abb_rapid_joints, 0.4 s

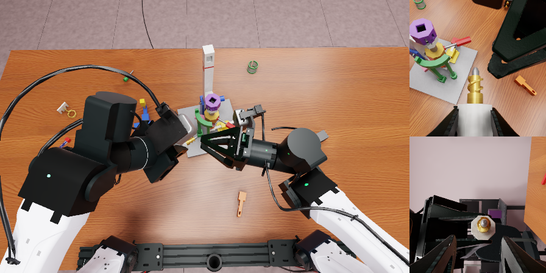R joints 30 66 36 30 -48 92, 236 24 318, 23 97 0, -1 1 -100, 35. L joints -22 66 77 -64 25 28, 230 81 318, 36 -60 -71, -86 -52 1, 24. Camera 58 35 795, 37 -1 -93, -2 -100 1
T_ROB_R: MoveAbsJ [29.8,65.9,36.0,30.1,-47.6,91.7], vmax, fine, tool0;
T_ROB_R: g_MoveTo 35.0;
T_ROB_L: MoveAbsJ [-21.6,66.0,77.0,-63.7,25.3,28.1], vmax, fine, tool0;
T_ROB_L: g_MoveTo 23.7;

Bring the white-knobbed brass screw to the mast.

T_ROB_R: MoveAbsJ [34.8,72.2,39.4,32.7,-41.8,91.9], vmax, fine, tool0;
T_ROB_R: g_MoveTo 34.2;
T_ROB_L: MoveAbsJ [-21.7,66.0,77.0,-63.6,25.5,28.1], vmax, fine, tool0;
T_ROB_L: g_MoveTo 0.0;
